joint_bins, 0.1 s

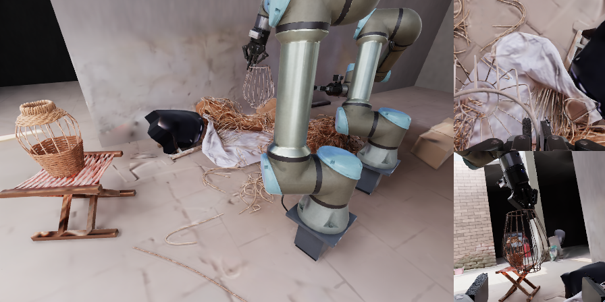R joints 26 -61 100 -27 -45 1, 420 -384 381, 34 93 16, 93 -32 -16, 87. L joints 48 -80 77 -95 -76 28, 578 1 510, 27 11 -96, 89 35 29, 11. Camera -160 794 670, 65 -57 -50, -66 -75 0

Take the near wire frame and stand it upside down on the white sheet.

116 123 136 127 128 128 255 128 128 128 128 128 128 1
